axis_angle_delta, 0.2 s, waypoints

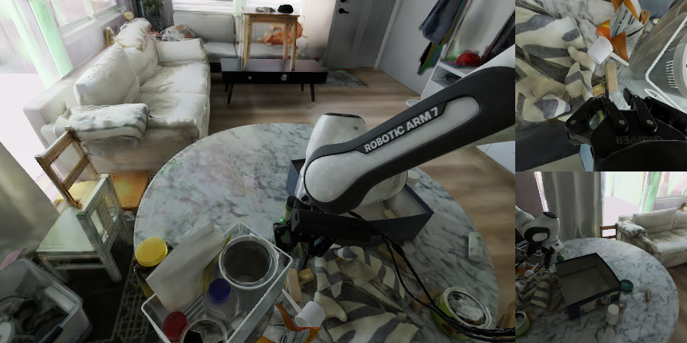R 542 125 60, -12 29 -95, 67 73 14, 40. Camera 373 423 585, 56 -54 -63, -65 -75 5

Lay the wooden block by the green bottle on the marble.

position: -0.3 -0.1 0.0; rotation: -0.62 -0.61 0.49 0.2; gripper: 4.0
